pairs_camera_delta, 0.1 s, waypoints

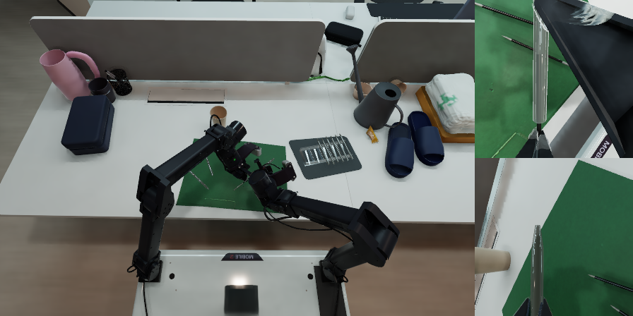R 98 38 956, 0 -49 87, 40 80 45, 9. L 28 74 931, 43 62 66, 59 35 -72, 2. Camera 958, 0 -49 -87

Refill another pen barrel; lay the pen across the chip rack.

R: position x=+0 y=+0 z=+0 rotation rx=+0.0 ry=-0.3 rz=+0.3 grip=-9 | L: position x=-5 y=-7 z=-13 rotation rx=-0.1 ry=+0.2 rz=-0.1 grip=+11
